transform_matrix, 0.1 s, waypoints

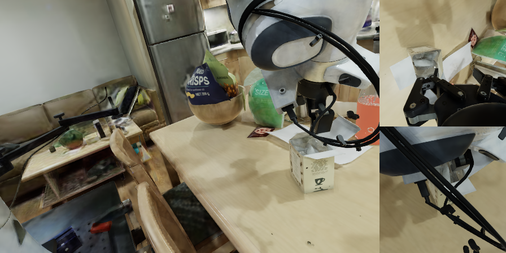R 678 -49 153, 30 41 -86, 47 72 50, 88. Camera 229 -387 416, 35 85 -39, 86 -46 -23
matrix: -0.831 0.469 0.299 0.678 0.555 0.725 0.408 -0.049 -0.026 0.505 -0.863 0.153; gripper: 0.088

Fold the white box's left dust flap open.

matrix: -0.836 0.475 0.274 0.675 0.548 0.726 0.416 -0.031 -0.001 0.498 -0.867 0.165
